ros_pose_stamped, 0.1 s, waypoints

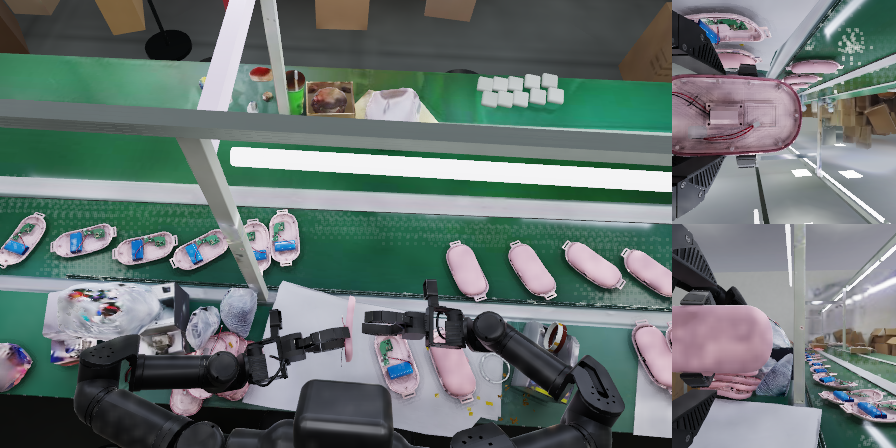R 321 -35 178, 0 100 0, 1 0 -100, 108. L 285 -19 176, 27 -96 0, 0 0 100, 88. Camera 42 6 1247, 47 3 -88, 7 -100 1
right_pose: {position: {x: 0.3209, y: -0.0350, z: 0.1785}, orientation: {x: -0.708, y: -0.004, z: -0.001, w: 0.707}}
right_gripper: {position: 0.1078}
left_pose: {position: {x: 0.2853, y: -0.0195, z: 0.1763}, orientation: {x: 0.701, y: 0.097, z: 0.097, w: 0.699}}
left_gripper: {position: 0.0877}

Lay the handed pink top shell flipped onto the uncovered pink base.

right_pose: {position: {x: 0.3203, y: -0.0270, z: 0.1765}, orientation: {x: -0.708, y: -0.003, z: 0.001, w: 0.707}}
left_pose: {position: {x: 0.2832, y: -0.0197, z: 0.1763}, orientation: {x: 0.700, y: 0.098, z: 0.095, w: 0.701}}
left_gripper: {position: 0.0708}
